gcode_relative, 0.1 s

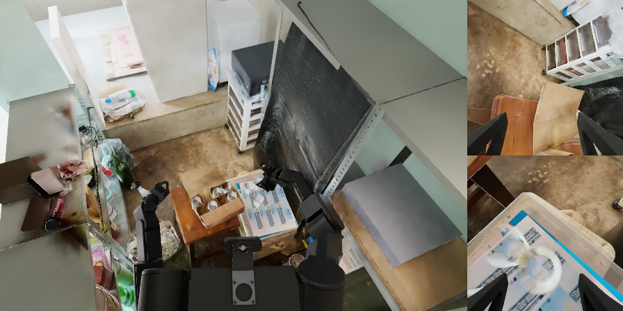R 575 -142 18, 35 54 -76, 84 -54 0, 65. L 478 319 144, 85 -23 -48, 22 -67 71, 66. Camera -110 39 1289, 55 -3 -84, -3 -100 2

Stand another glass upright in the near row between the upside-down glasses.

T1 G91 G1 X0.7 Y-0.3 Z-3.0 A-0.2 B0.0 C-0.1 S66.4
T2 G91 G1 X0.0 Y0.0 Z0.0 A0.0 B0.0 C0.0 S66.1
